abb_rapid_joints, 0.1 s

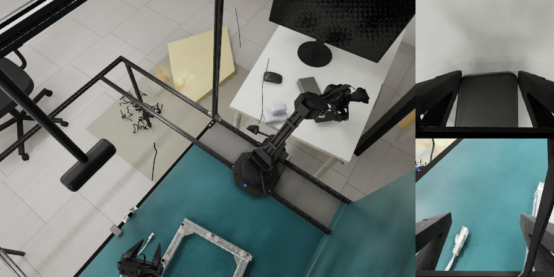R joints 19 10 51 -6 -42 -2, -155 -44 115, -36 87 -33, 91 41 8, 62. L joints 166 33 -6 -10 51 37, 154 967 45, 18 17 -97, 69 -73 0, 50. Camera 95 -17 1220, -28 37 -89, 80 60 0
T_ROB_R: MoveAbsJ [18.6,10.1,50.6,-6.3,-42.0,-2.1], vmax, fine, tool0;
T_ROB_R: g_MoveTo 61.8;
T_ROB_L: MoveAbsJ [165.9,33.0,-5.6,-9.6,50.9,37.5], vmax, fine, tool0;
T_ROB_L: g_MoveTo 50.3;

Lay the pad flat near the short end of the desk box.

T_ROB_L: MoveAbsJ [172.9,27.4,3.9,-12.3,47.8,46.1], vmax, fine, tool0;
T_ROB_L: g_MoveTo 8.2;
